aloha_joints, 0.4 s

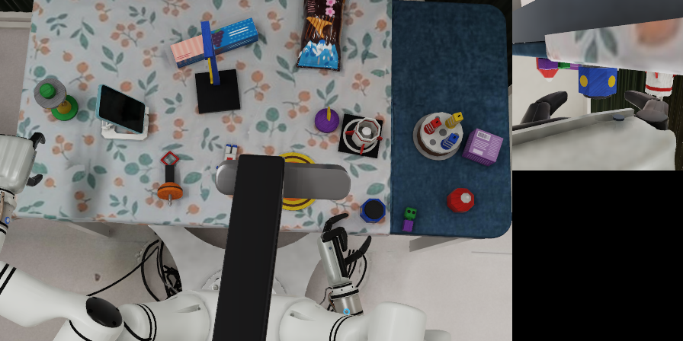R joints -14 -119 -12 -56 -113 93 -119, 232 -237 35, 72 -68 -16, 69 73 -1, 62, tips -3 61 131, -2 142 138, -12 91 82, -30 90 78, -49 95 76. L joints -37 -45 39 -108 74 89 1, 324 443 185, 23 -29 -93, 96 -6 26, 64, tips 16 56 135, 17 137 142, 22 87 83, 39 88 76, 57 95 71. Camera 70 -19 1449, 20 1 -98, 5 -100 0
[-0.647, -0.789, 0.677, -1.879, 1.291, 1.562, 0.026, 0.61, 0.016, 0.056, 0.135, 0.017, 0.137, 0.142, 0.022, 0.087, 0.083, 0.039, 0.088, 0.076, 0.057, 0.095, 0.071, -0.240, -2.079, -0.204, -0.971, -1.979, 1.631, -2.071, 0.59, -0.003, 0.061, 0.131, -0.002, 0.142, 0.138, -0.012, 0.091, 0.082, -0.030, 0.090, 0.078, -0.049, 0.095, 0.076]

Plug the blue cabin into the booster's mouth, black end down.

[-0.647, -0.789, 0.677, -1.879, 1.291, 1.562, 0.026, 0.65, 0.016, 0.056, 0.135, 0.017, 0.137, 0.142, 0.022, 0.087, 0.083, 0.039, 0.088, 0.076, 0.057, 0.095, 0.071, -0.235, -2.083, -0.200, -0.960, -1.976, 1.632, -2.062, 0.66, -0.003, 0.061, 0.131, -0.002, 0.142, 0.138, -0.012, 0.091, 0.082, -0.030, 0.090, 0.078, -0.049, 0.095, 0.076]
